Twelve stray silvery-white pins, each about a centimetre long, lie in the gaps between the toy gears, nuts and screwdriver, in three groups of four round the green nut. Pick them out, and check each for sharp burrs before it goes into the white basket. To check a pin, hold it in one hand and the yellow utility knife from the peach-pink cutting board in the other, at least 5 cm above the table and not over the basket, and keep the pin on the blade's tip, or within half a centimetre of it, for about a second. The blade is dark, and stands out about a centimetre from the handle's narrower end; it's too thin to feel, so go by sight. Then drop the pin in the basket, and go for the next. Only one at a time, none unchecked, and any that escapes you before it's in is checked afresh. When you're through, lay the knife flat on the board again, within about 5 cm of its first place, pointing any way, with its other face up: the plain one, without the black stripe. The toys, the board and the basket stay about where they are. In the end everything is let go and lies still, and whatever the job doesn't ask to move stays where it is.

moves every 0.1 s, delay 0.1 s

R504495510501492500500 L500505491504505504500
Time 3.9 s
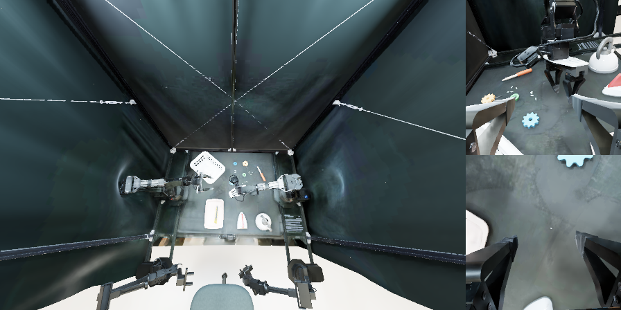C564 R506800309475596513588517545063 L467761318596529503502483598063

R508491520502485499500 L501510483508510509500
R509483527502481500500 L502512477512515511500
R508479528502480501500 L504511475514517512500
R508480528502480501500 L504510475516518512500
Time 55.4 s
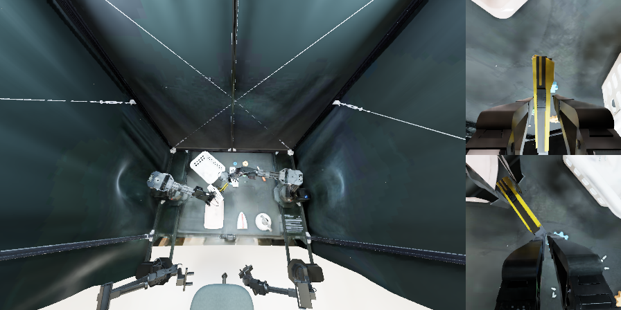C564 R493778326457590494484499599002 L483792315541582540570500428020

R498498500
hold
R499498500
hold
R498500501
R497501501
R498501502
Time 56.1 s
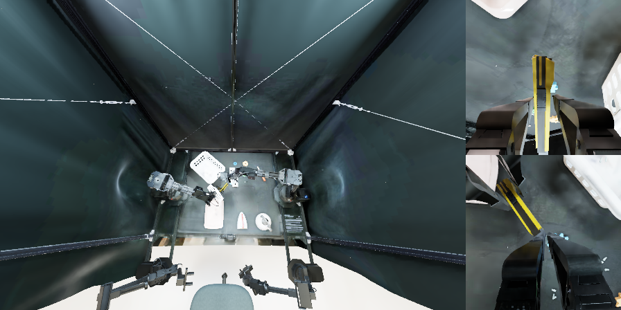C564 R492778326457590494484499599002 L483792315541582540570500428020

R498499501
R499498501
hold
R499498502
R499498501
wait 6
R490496511500503502500
R480492522500507504500
R484494521500507503500
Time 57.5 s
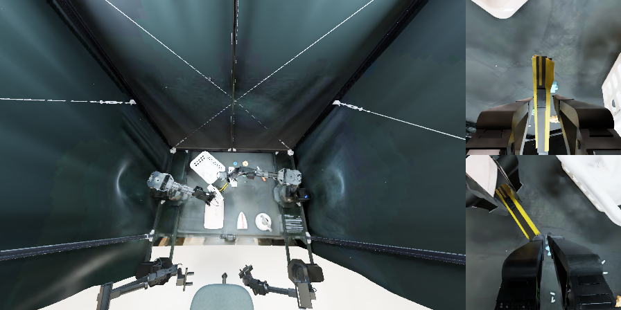C564 R489777327455589494485499599002 L483792315541582540570500428020

R481501522500508503500
R474505523500509503500
R474506523500509503500
R474508525500509503500
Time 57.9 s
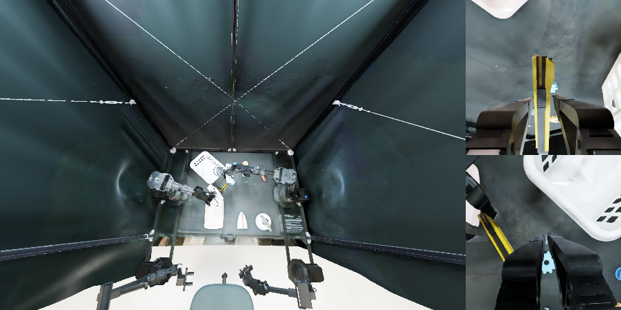C564 R481777334451587498494498600002 L483792315541582540570500428020

R471507526500509504500
R473506525500508504500
R473508527500508503500
R474508526500508503500
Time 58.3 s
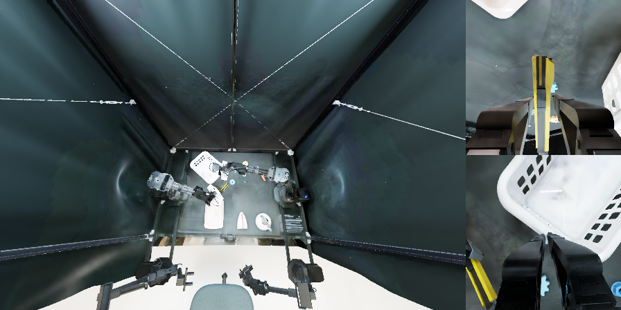C564 R471779342447585503503499600002 L483792315541582540570500428020

R477509524500507503500
R486505517500505502500
R489506514500504502500
R490506513500503501500
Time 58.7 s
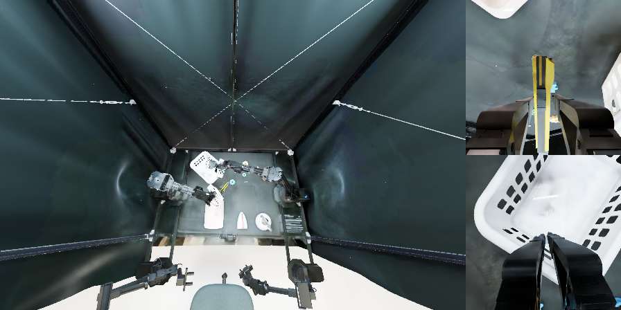C564 R464783349445583506510499599002 L483792315541582540570500428020

R490507511
R493506511
R495504509500502501500
R496503507
